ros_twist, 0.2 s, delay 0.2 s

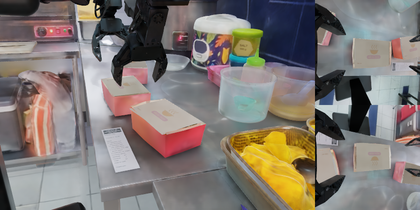R 246 -160 119, 3 42 -91, 100 -8 0, 100. L 267 96 111, -3 -42 -91, -100 7 0, 100. Camera -42 -861 399, 41 81 -41, 90 -44 3

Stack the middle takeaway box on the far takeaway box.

right_twist: {linear: {x: -0.002, y: 0.014, z: -0.059}, angular: {x: 0.02, y: 0.04, z: 0.01}}
right_gripper: {position: 0.027}
left_twist: {linear: {x: -0.009, y: -0.008, z: -0.056}, angular: {x: 0.01, y: -0.01, z: -0.01}}
left_gripper: {position: 0.074}
